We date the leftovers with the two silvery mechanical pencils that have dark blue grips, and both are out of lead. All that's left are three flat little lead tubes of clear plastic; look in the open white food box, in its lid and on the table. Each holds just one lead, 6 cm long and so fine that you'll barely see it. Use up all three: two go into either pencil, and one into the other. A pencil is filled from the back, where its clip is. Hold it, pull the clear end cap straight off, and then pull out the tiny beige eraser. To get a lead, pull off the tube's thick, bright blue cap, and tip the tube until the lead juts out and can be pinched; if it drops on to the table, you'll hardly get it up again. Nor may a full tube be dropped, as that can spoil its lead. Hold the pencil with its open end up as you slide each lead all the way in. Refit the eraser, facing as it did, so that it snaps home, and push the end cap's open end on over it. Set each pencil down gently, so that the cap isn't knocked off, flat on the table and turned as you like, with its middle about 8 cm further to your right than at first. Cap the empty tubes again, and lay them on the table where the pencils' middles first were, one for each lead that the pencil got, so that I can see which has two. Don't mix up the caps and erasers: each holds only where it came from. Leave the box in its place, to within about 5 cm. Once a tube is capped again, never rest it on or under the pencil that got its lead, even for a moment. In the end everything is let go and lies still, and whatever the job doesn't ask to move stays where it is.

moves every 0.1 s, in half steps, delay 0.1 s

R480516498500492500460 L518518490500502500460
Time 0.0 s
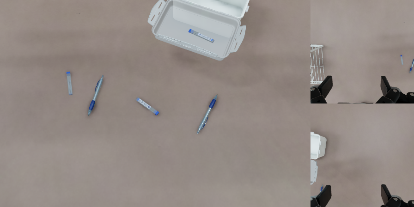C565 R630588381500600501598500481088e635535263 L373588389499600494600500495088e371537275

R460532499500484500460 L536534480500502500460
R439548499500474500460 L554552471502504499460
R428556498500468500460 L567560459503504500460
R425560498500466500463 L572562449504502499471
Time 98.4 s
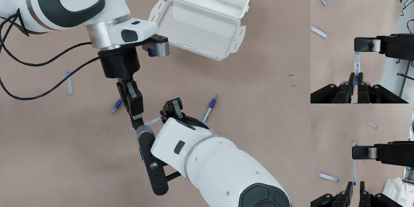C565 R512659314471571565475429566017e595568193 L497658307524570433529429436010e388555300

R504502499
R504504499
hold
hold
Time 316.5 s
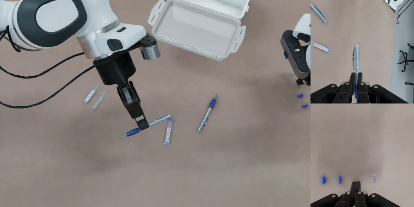C565 R611695356503600500480501598003e623542280 L500662309539569439516430430008e373564310

R492514499500502506498
R492512499500502506498
R490510501500504506498
R490508501500504506498
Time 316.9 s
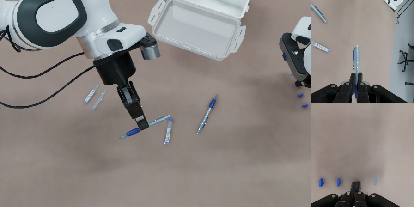C565 R611697356503600500480501598003e622543282 L500662309539569439516430430008e373564310

R489506499501502507498
R489504499501502507498
R489500499501502507498
R490500498500504506498
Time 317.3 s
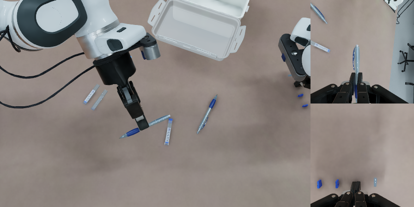C565 R611698356503600500480501598003e622544283 L500662309539569439516430430008e373564310

R490498498500504506498
R490498498500504506498
R492498499
R496498501
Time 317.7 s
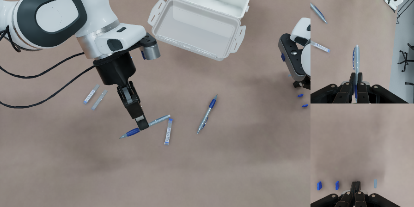C565 R610698356502600499481501598003e622544283 L500662309539569439516430430008e373564310

hold
hold
R499498498500500500514
R500498497500500500512
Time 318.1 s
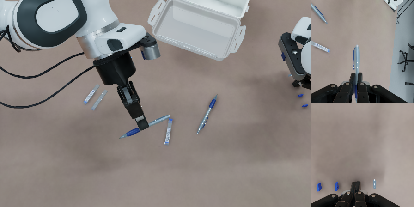C565 R610698356501600499482501598003e622544283 L500662309539569439516430430008e373564310

R502494499500500500514
R504488499
R510484499
R516482500
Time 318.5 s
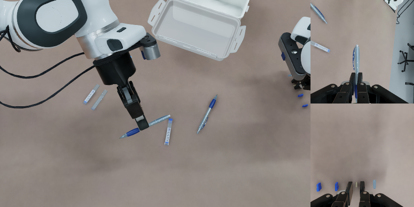C565 R610698357501600500482501598017e622544283 L500662309539569439516430430008e373564310

R514482498
R510484497
R506484495
R505484493
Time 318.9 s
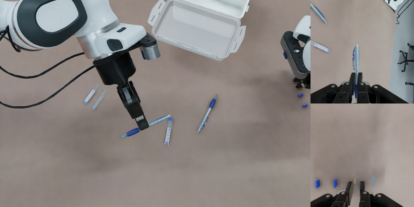C565 R611698357500600500482500598017e622544283 L500662309539569439516430430008e373564310

R505484493
R504484492
R504486492
R505488491
R506492492
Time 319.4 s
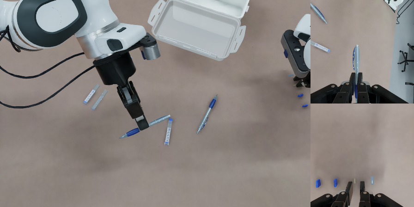C565 R610697358500600500482500598017e623543282 L500662309539569439516430430008e373564310

R506496492
R506500492
R505504493
R502504496
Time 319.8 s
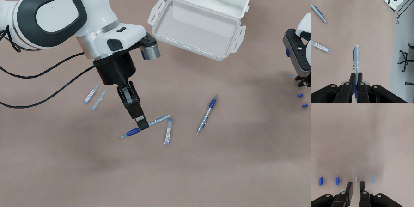C565 R611696357500600499482501598017e623542281 L500662309539569439516430430008e373564310

hold
hold
R498500504
R498500504
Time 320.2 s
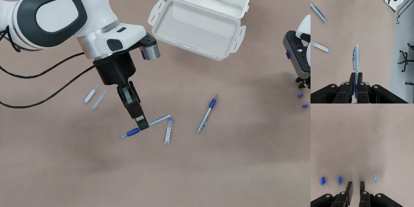C565 R611696356500600499481501598017e623542281 L500662309539569439516430430008e373564310

R498500504
R498500504
hold
hold
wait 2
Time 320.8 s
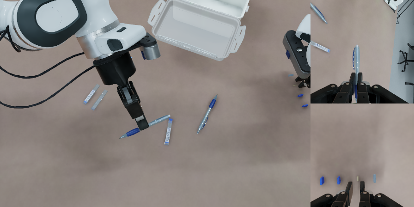C565 R611696356500600499481501598017e623542281 L500662309539569439516430430008e373564310

hold
R501506502500498500500
R501510502500496500500
R501514502
R501516502
R500518500
R500518500
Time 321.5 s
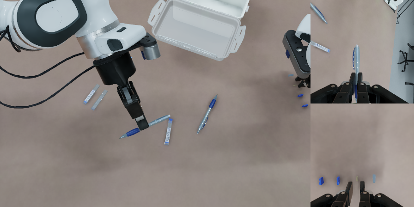C565 R611696357500600500481500598017e623542281 L500662309539569439516430430008e373564310

R500520500
R500520500
R500520503
R500522503
R500522503
R500522503
R498520501
R498520501
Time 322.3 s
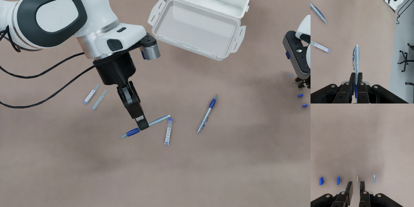C565 R611696356501600500481500598017e623543281 L500662309539569439516430430008e373564310

R498518501
R498514504
R500508506
R499500508
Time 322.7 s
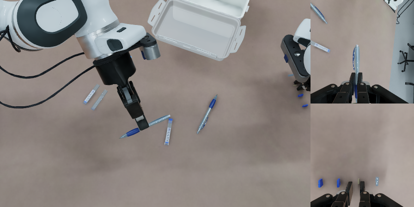C565 R611699356501600500479501598017e622543283 L500662309539569439516430430008e373564310

R500500500
hold
hold
hold
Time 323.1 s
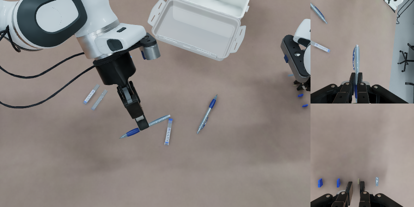C565 R611699356501600500479500598017e623544283 L500662309539569439516430430008e373564310

R500500503
R500498506
R500498506
R500498506
R500498506
R500498506
R498498504
R497500503
R496500501
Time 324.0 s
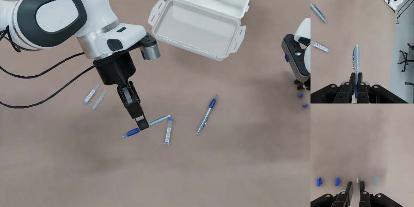C565 R612699357501600500479500598017e623544283 L500662309539569439516430430008e373564310

hold
hold
hold
hold
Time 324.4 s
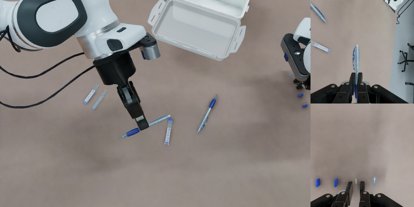C565 R611699357501600500479500598017e623544283 L500662309539569439516430430008e373564310

R500498497498500501491
R500498497498500501491
R502498499500500500491
hold
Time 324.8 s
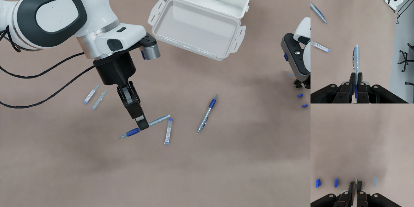C565 R611699357500600499480501598009e623544283 L500662309539569439516430430008e373564310

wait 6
R500498500500500500495
R500498500500500500495
R500498500500500500495
hold
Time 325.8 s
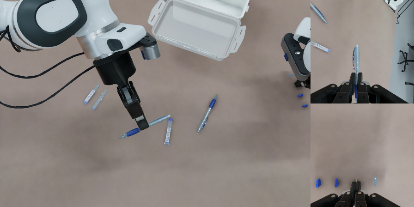C565 R611699357500600499480501598003e623544283 L500662309539569439516430430008e373564310

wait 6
R499474498
R499448498
R474418488509498498498
R451396479516496494498
R431402464520496493498
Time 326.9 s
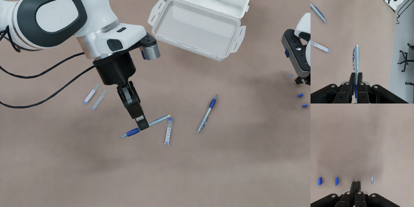C565 R610693358501600501479499598003e624542280 L500662309539569439516430430008e373564310

R419418448522496492498
R419434440523496493498
R446460451517498496498
R446464457519496497498
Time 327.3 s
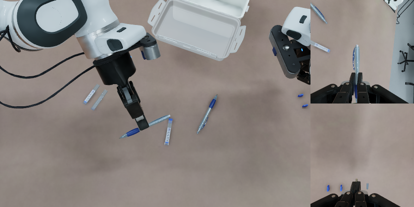C565 R598681354505599512476490597003e626537268 L500662309539569439516430430008e373564310

R444462461520496496498
R431456461523494496498
R442464465517496499498
R438460463517496499498
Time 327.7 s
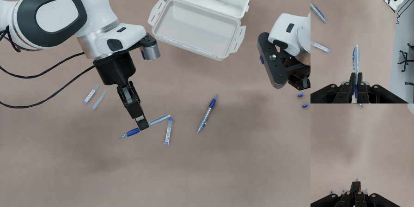C565 R589676350508598520473482595003e627535262 L500662309539569439516430430008e373564310

R439458462519496497498
R431452459522494495498
R447462461517496496498
R445462460519496497498
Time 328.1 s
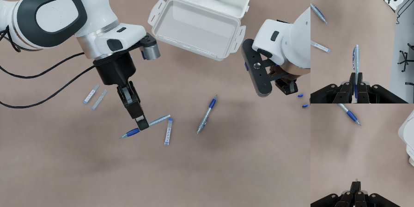C565 R579671347509595529471474592003e628534257 L500662309539569439516430430008e373564310

R442460460521494498498
R433458457524492498498
R448466463518494500498
R444466461520492502498
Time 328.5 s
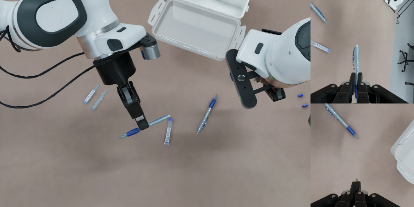C565 R570666342509592539467466588003e628534252 L500662309539569439516430430008e373564310

R441464461522492505498
R429462456526490507498
R445470460521492506498
R441472458522490508498
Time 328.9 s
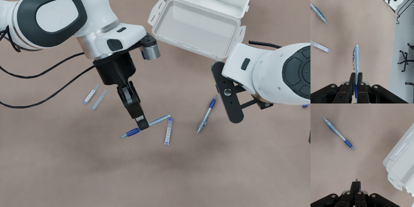C565 R560662338505588548464457583003e628534249 L500662309539569439516430430008e373564310

R438472458525488511498
R432472453527486514498
R422472445527484517498
R415474443527482517498
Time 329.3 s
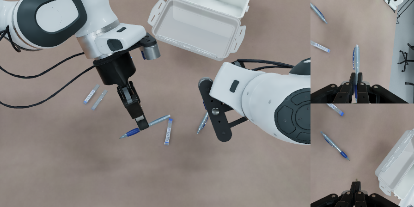C565 R551659333499581559462446575003e628534246 L500662309539569439516430430008e373564310

R417474445525482518498
R412482446520486515498
R410488453515490511498
R411494457512492508498
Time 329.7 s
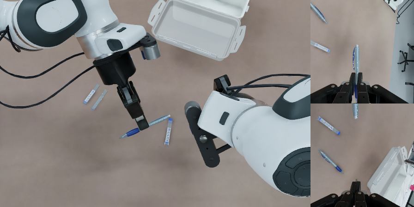C565 R540656326489573567461435565003e627534244 L500662309539569439516430430008e373564310

R429502468506494508498
R436516473501496504498
R439524478
R441528479
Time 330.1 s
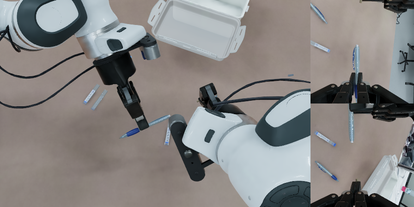C565 R532653321486569571462430560003e625534244 L500662309539569439516430430008e373564310

R441528476
R447528477
R454526479
R459524479
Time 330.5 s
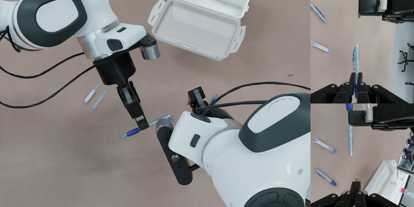C565 R527654320486569571461430560003e622534247 L500662309539569439516430430008e373564310

R462524480
R464522478
R464522478
R468522480
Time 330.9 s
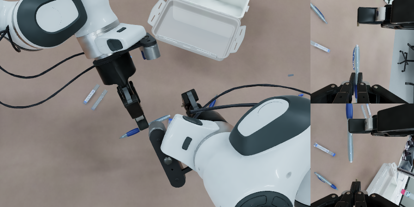C565 R524655319486569571461430560003e620535249 L500662309539569439516430430008e373564310

R475520482
R479520484
R481520484
R481518484
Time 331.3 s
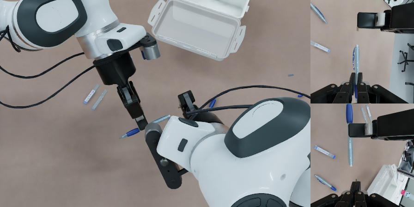C565 R523655319486569571461430560003e619535249 L500662309539569439516430430008e373564310

R481518484
R484518487
R488514492
R493508498
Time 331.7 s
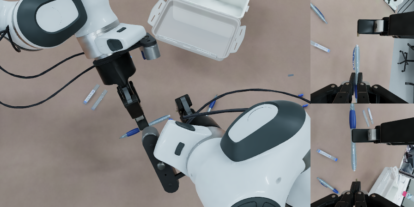C565 R521657317485570570461431561003e617535250 L500662309539569439516430430008e373564310

hold
R501496504
R503494503
R503494503
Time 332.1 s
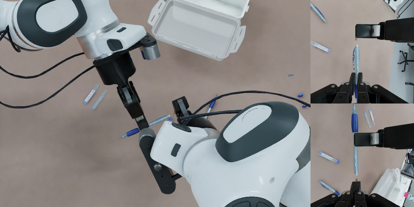C565 R520658316485570569461431562003e616536252 L500662309539569439516430430008e373564310

R503494503
R504494502
R504496502
R503496500
R503496500
R502496499
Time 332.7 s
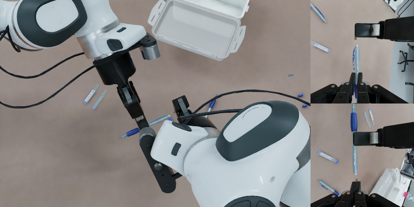C565 R520658317485570570461431561003e616536252 L500662309539569439516430430008e373564310

R502496499
R502496499
R502496499
R502496499
R502496499
R503496497
R503498497
R504500499
R504502499
R504502499
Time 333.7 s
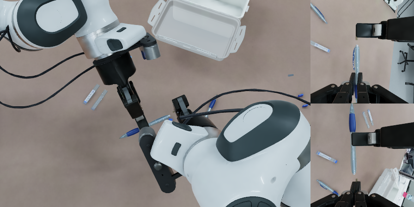C565 R520657317485570570461431561003e617536251 L500662309539569439516430430008e373564310

R504502499
R503504497
R500506494
R499506493500498500498
R495506491
R495504494
R496504495
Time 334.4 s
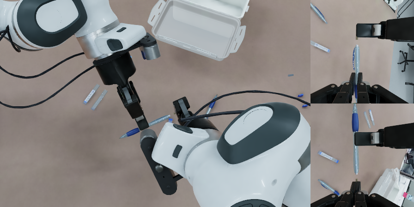C565 R520658316485570570461431561003e617536251 L500662309539569439516430430008e373564310

R496502498
R496502498
R496502498
R496502498
R497502500
R497502500
R497502500
R497502500
R497502500
R497502500
R497502500
R497502500
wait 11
R496502501
R493500501
R493500501
R493500501
R496500501
